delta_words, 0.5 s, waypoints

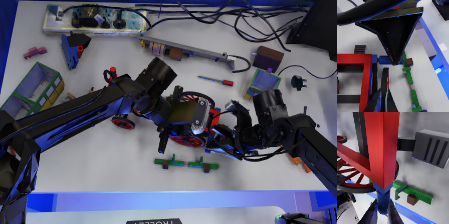R 152 777 228, -66 75 4, 74 65 -18, 14. L 97 757 259, 68 70 -20, -27 -1 -96, 8. Camera 856, 5 92 38, 100 -6 0

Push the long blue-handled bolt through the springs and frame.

R right 2 away 9 tipaway 1 tipright 1 close 14 L near 1 tipaway 0 close 8
